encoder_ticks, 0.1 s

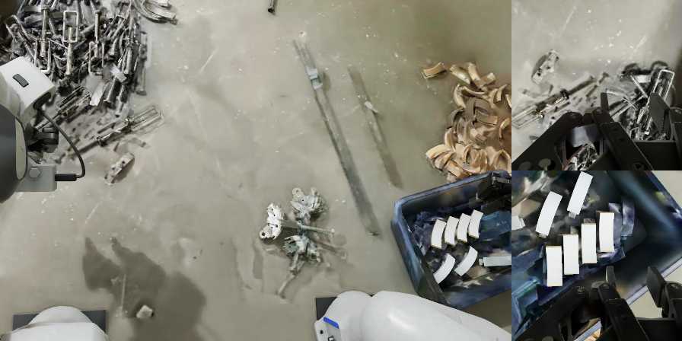R joints -20 -21 -26 -151 -6 114 -22, 231 -527 181, -18 26 -95, 35 92 19, 35. L joints 8 -34 -3 -162 -3 128 6, 335 337 202, 0 0 -100, 0 100 0, 44. Camera 111 122 1046, 21 -20 -96, -5 -98 20
1816,1813,1755,334,1979,3350,1799,35,2135,1665,2017,208,2017,3509,2114,44

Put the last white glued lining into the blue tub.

1810,1825,1766,337,1950,3354,1823,35,2135,1665,2017,208,2017,3509,2114,43
